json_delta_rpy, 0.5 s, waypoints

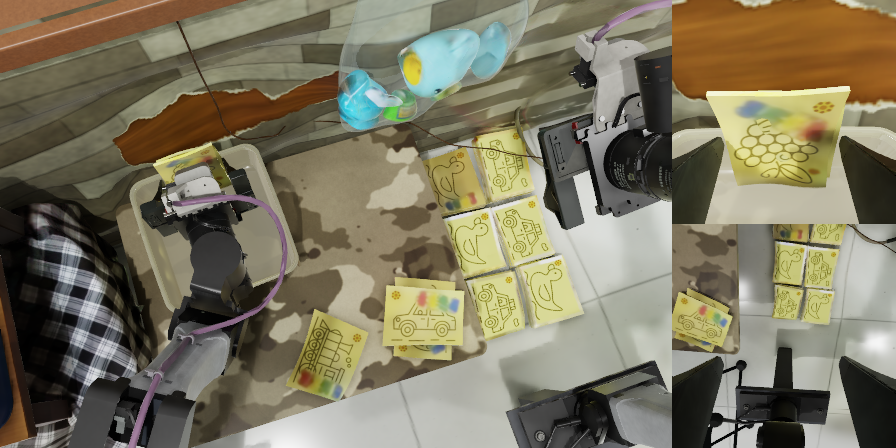R 275 -302 281, 43 4 -90, 5 -100 -2, 87. L 486 121 85, 99 5 -12, 5 -100 -2, 87. Camera 180 14 948, 20 -7 -98, -31 -95 0

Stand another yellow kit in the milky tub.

{"right": {"position": {"x": -26.6, "y": 127.6, "z": -76.8}, "rotation": {"roll": 1.4, "pitch": 10.9, "yaw": -20.0}}, "left": {"position": {"x": -91.9, "y": 8.7, "z": 27.9}, "rotation": {"roll": 0.0, "pitch": -0.1, "yaw": 0.0}}}
